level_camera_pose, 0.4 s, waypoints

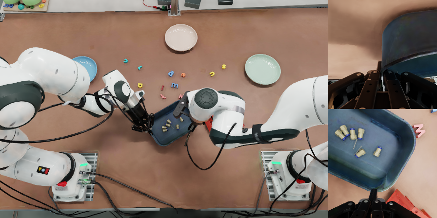R 133 913 250, 3 100 7, 52 -8 85, 1. L -85 976 213, 46 66 -59, 85 -14 50, 5. Camera 1034, -2 94 33, 100 2 0
R533728312503600507552492585001 L479744303546566441585486550005

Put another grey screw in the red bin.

R563729316518598507584481550000 L479744303546566441585486550000
